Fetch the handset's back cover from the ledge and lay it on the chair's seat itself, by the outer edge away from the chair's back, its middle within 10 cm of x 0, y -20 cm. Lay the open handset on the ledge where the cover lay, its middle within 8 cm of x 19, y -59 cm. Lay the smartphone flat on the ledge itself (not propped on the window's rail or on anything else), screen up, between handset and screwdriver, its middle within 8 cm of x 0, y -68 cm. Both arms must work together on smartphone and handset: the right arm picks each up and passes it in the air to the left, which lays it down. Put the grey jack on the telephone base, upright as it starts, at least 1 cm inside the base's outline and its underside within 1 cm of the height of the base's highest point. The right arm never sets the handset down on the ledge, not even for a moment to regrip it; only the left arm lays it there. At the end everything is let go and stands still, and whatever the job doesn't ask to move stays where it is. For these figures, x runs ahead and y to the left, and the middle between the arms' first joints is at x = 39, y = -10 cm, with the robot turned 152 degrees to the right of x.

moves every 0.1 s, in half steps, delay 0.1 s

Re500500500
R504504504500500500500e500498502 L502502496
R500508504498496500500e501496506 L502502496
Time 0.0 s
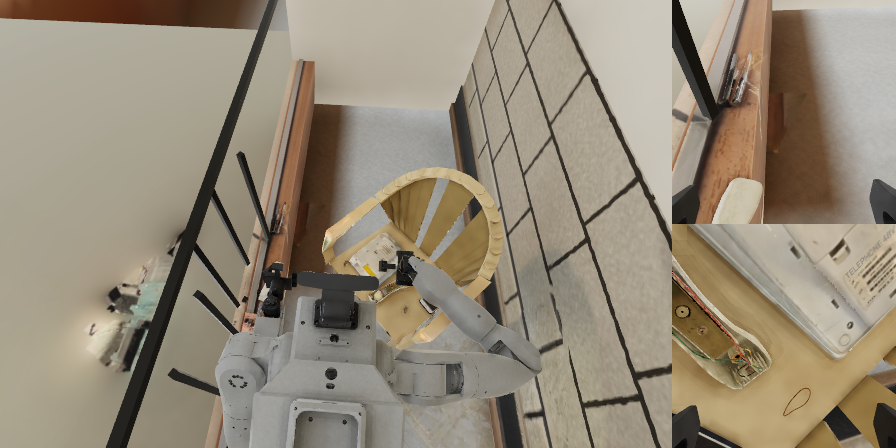C560 R568839392504594534509466594089e636792292 L445839399508537593600502491089e434828239

R496510502494494501500e501494510 L502502498
R494512502492492503500e501492514
R497514506492492503500e503490516
R496516504490490503500e504488520
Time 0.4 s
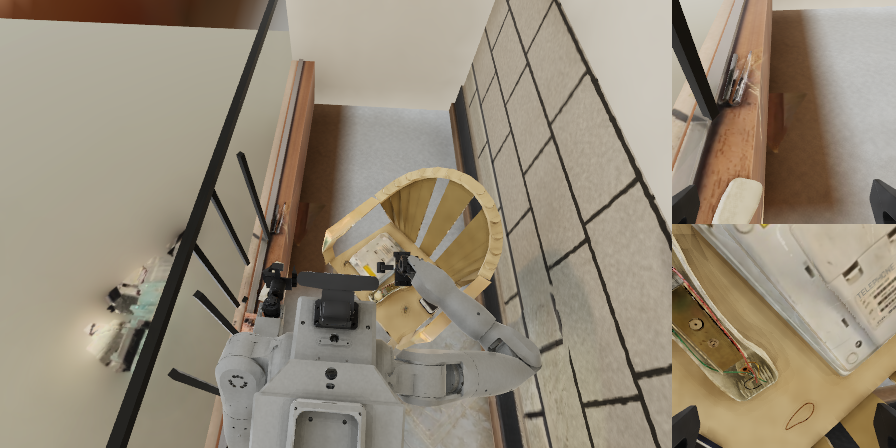C560 R565841391500595530503470595089e636791294 L445839399508537593600502491089e434828239

R496516504490488503500e504486522
R499514506490486503500e506484524
R498516504488486503500e506482526
R498516504486486505500e504482526
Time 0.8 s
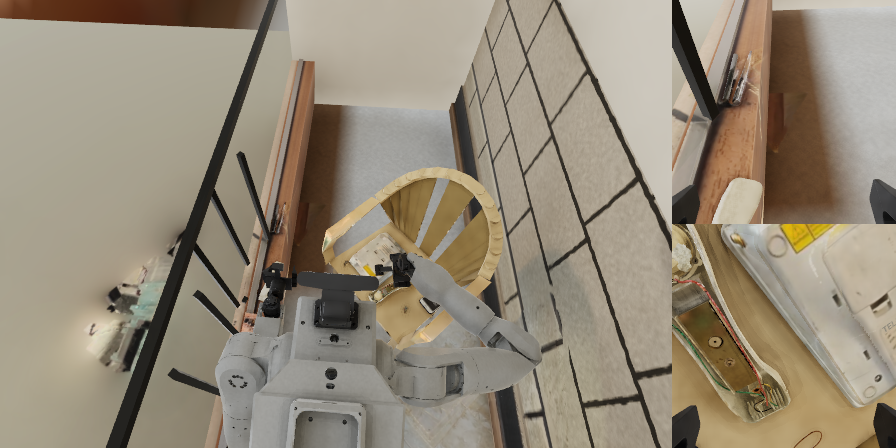C560 R562845390495597522495478597089e636789297 L445839399508537593600502491089e434828239

R501514508486486505500e504480528
R502514506486484505500e506478528
R506512505487484507500e506474528
R508510505487486507500e508472527
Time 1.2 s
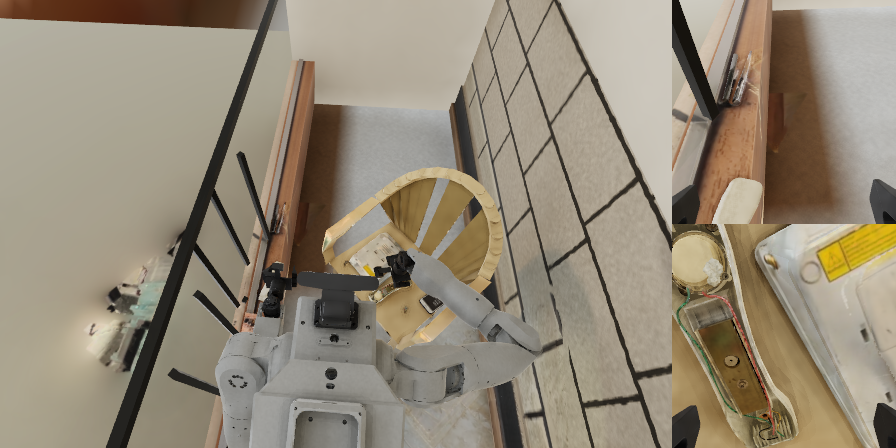C560 R559850388488599509482489598089e637785303 L445839399508537593600502491089e434828239

R513508507487488507500e508472527
R513506509487488507500e506472528
R515502509489488507500e506472526
R517500509489488507500e508470523
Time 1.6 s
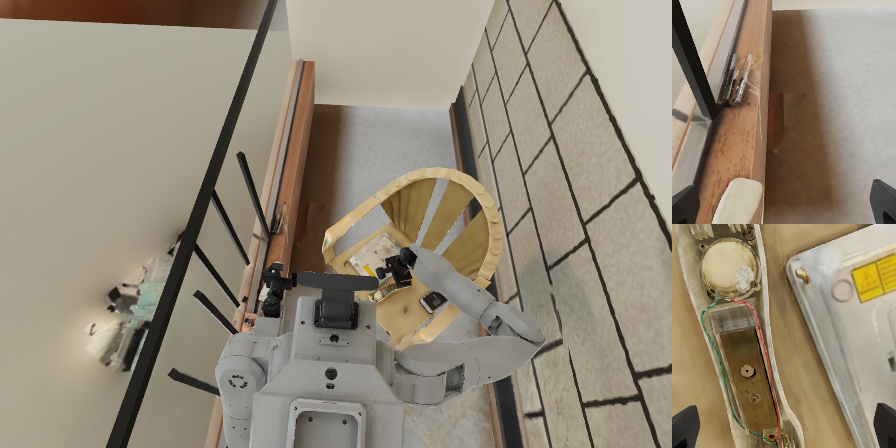C560 R560853387481598496472499596089e638781308 L445839399508537593600502491089e434828239

R519498508489490509500e508468521
R523498510489492509500e508468521
R525494514491494509500e508468519
R527492514493494509500e507470517
